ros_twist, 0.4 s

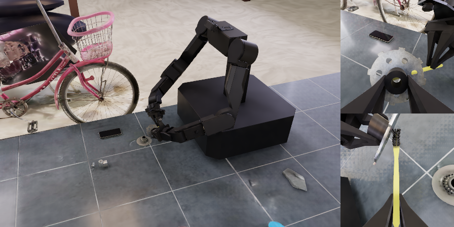R 405 -26 134, 11 72 -69, 69 -55 -47, 9. L 456 66 162, 38 -84 -38, -90 -43 7, 32. Camera 881 1477 1299, -29 -77 -56, -94 35 0

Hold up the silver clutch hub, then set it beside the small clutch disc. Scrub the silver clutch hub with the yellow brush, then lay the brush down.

right_twist: {linear: {x: -0.040, y: -0.028, z: -0.003}, angular: {x: 0.00, y: 0.00, z: 0.01}}
right_gripper: {position: 0.000}
left_twist: {linear: {x: 0.001, y: 0.002, z: 0.000}, angular: {x: 0.00, y: 0.00, z: 0.00}}
left_gripper: {position: 0.000}
